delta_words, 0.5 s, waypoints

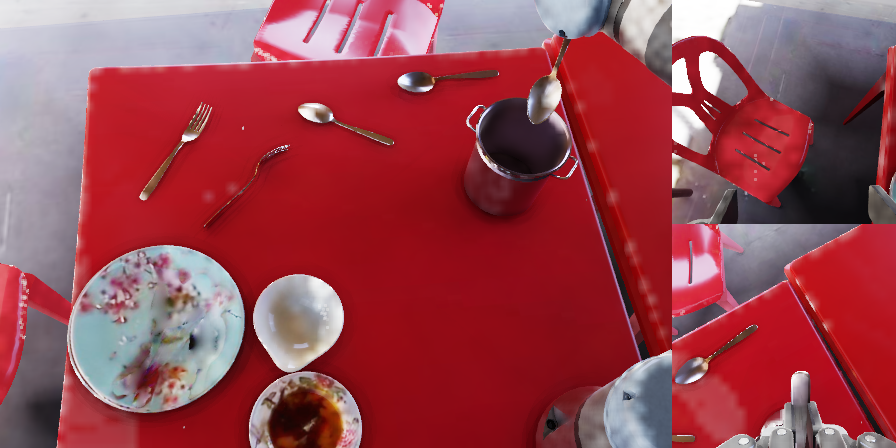R 325 610 617, 9 97 22, 92 0 -39, 12. L -547 445 191, -16 88 44, 94 -1 35, 88. Camera 875, 3 89 46, 100 -4 0

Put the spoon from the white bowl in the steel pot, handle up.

R left 24 down 67 near 54 tipaway 23 tipright 10 close 12
